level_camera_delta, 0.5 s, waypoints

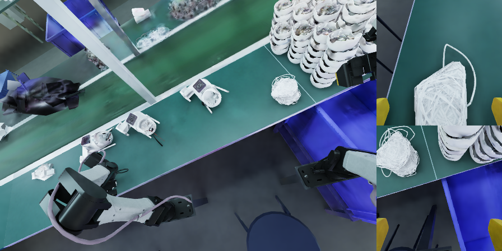R 352 471 291, -3 92 38, 100 0 8, 93. L -634 690 23, -67 66 -34, -46 -2 89, 93. Camera 719, -27 89 37, 96 29 0

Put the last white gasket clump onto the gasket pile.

R500500500500500500501 L502516500499502496501
